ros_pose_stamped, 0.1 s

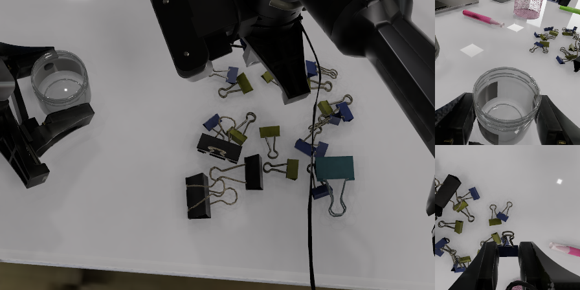R 388 -47 91, 12 8 -99, 91 40 14, 17. L 353 126 28, 50 -76 -41, -83 -56 2, 50. Camera 10 1 853, 34 -3 -94, 5 -100 5
right_pose: {position: {x: 0.3876, y: -0.0467, z: 0.0910}, orientation: {x: 0.544, y: 0.836, z: 0.065, w: 0.027}}
right_gripper: {position: 0.0171}
left_pose: {position: {x: 0.3528, y: 0.1263, z: 0.0278}, orientation: {x: 0.744, y: -0.388, z: 0.476, w: 0.264}}
left_gripper: {position: 0.0501}

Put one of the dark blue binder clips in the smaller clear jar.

right_pose: {position: {x: 0.3750, y: 0.0125, z: 0.1006}, orientation: {x: 0.667, y: 0.727, z: 0.153, w: -0.045}}
right_gripper: {position: 0.0119}
left_gripper: {position: 0.0437}
